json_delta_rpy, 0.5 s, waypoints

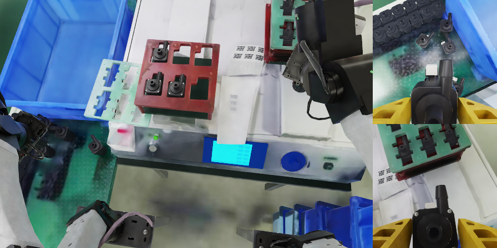R 355 -180 422, 60 -23 -77, -34 -94 1, 41. L 179 436 308, 20 43 -88, 91 -43 0, 39. Camera 54 6 880, 32 9 -94, 13 -99 -6

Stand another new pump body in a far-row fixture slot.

{"right": {"position": {"x": -32.7, "y": -66.0, "z": 19.8}, "rotation": {"roll": 1.2, "pitch": -0.1, "yaw": -3.8}, "grip": 0.00}, "left": {"position": {"x": 24.5, "y": -52.2, "z": 55.3}, "rotation": {"roll": 4.6, "pitch": -3.5, "yaw": -12.6}, "grip": 0.00}}
